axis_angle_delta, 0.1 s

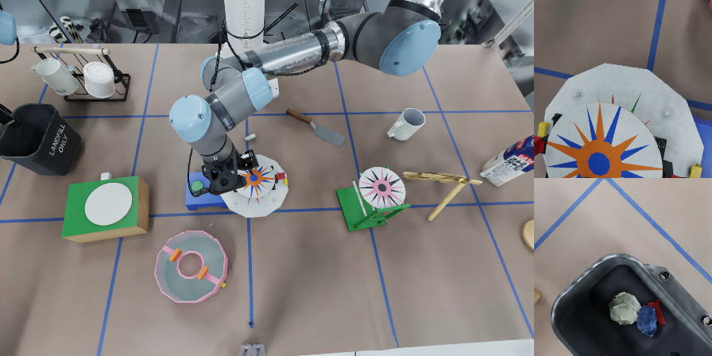R 368 -652 216, 0 0 -100, -72 -70 0, 55. L 533 -34 142, -6 23 -97, 19 -95 -24, 75. Camera 852 -1 823, -41 6 -91, 6 100 4

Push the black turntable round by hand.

right position: 0.0 0.0 0.0; gripper: 5.6
left position: 0.8 0.5 -0.2; rotation: 0.56 0.09 0.82 11.8; gripper: 7.6
